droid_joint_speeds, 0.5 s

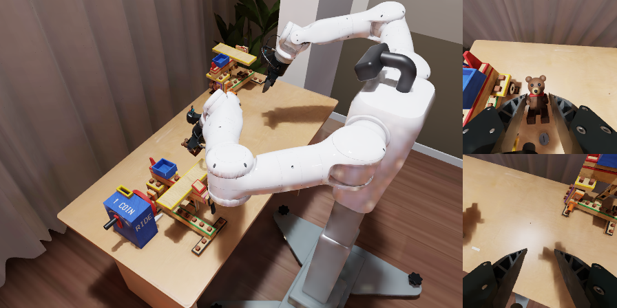R joints 20 -24 -28 -103 120 54 -26, 480 -261 212, 35 13 -93, 33 -94 0, 49. L joints -2 -41 13 -104 -140 19 63, 521 168 194, 52 2 -85, 7 -100 1, 36. Camera -79 816 1036, 39 -58 -71, -83 -56 0

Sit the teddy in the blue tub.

[0.00, 0.00, 0.00, 0.00, 0.00, 0.00, 0.00, 0.38, 0.08, 0.86, -0.08, -0.76, 1.00, -0.24, -0.31, 1.00]
